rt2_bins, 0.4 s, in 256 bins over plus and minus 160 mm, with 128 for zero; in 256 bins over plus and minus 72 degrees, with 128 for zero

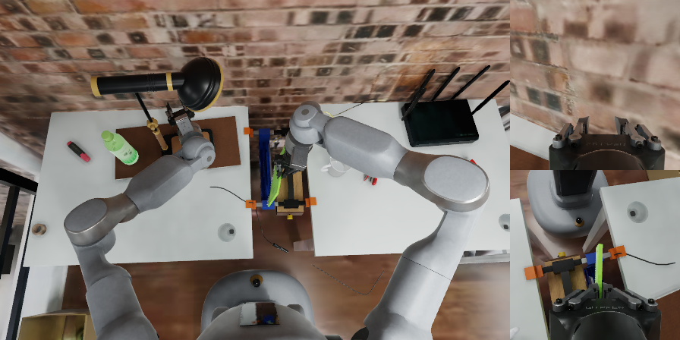R 464 -89 144, -19 21 -96, 25 95 16, 7. L 771 277 143, 84 38 -38, 41 -91 1, 41. Camera 168 5 1148, 31 -1 -95, -4 -100 0

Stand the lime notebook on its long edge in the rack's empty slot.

0 168 159 116 107 112 152 255 128 128 128 128 128 128 150
